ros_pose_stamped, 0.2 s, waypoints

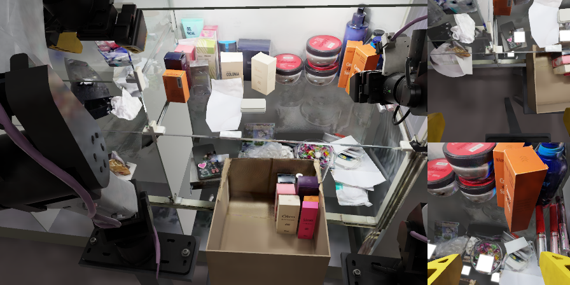R 384 -203 114, 84 20 -50, 22 -97 -2, 61. L 197 278 305, 47 1 -88, 2 -100 0, 94. Camera -243 5 552, 68 18 -71, 16 -98 -8
right_pose: {position: {x: 0.3843, y: -0.2031, z: 0.1140}, orientation: {x: -0.860, y: -0.092, z: -0.497, w: 0.065}}
right_gripper: {position: 0.0612}
left_pose: {position: {x: 0.1966, y: 0.2780, z: 0.3048}, orientation: {x: -0.971, y: -0.009, z: -0.241, w: 0.004}}
left_gripper: {position: 0.0944}

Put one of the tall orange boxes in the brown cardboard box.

right_pose: {position: {x: 0.4107, y: -0.2065, z: 0.1305}, orientation: {x: -0.845, y: -0.090, z: -0.524, w: 0.060}}
right_gripper: {position: 0.0610}
